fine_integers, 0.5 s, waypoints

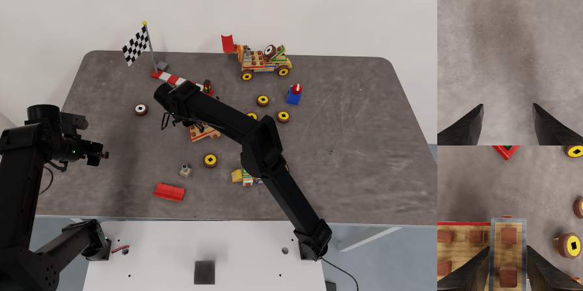R 426 11 111, 56 -29 -78, 18 -87 45, 31. L 231 322 173, 42 -9 -90, -20 -98 0, 44. Camera -142 -32 836, 52 -1 -86, 0 -100 1
42570,1130,11143,26005,4384,7504,3142,23120,32161,17286,30054,-3052,6774,4354

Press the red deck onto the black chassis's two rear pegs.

42653,1003,11584,25945,4321,7661,0,23101,32173,17274,30058,-3059,6759,4388
